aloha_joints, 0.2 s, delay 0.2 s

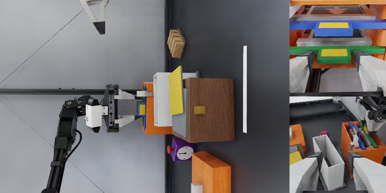R joints -39 -26 62 -40 -30 30, 169 -145 241, 32 93 -18, 95 -32 4, 32. L joints 39 38 -34 0 86 137, 337 50 136, 0 -1 -100, 13 99 -1, 51. Camera -297 11 227, 98 1 -17, -17 0 -98
[0.684, 0.662, -0.600, -0.005, 1.497, 2.390, 0.84, -0.685, -0.454, 1.074, -0.694, -0.531, 0.515, 0.52]

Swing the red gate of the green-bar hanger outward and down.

[0.681, 0.658, -0.592, -0.003, 1.496, 2.388, 0.19, -0.685, -0.454, 1.074, -0.694, -0.531, 0.515, 0.53]
